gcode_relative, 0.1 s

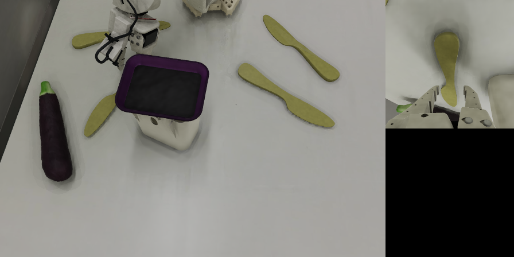R 156 -138 39, 33 -31 -89, 61 79 -5, 29. Camera 479 -40 495, -43 0 -90, 2 100 -1

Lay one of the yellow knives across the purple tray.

G91 G1 X0.1 Y-0.2 Z-1.7 A0.0 B0.0 C0.0 S29.7
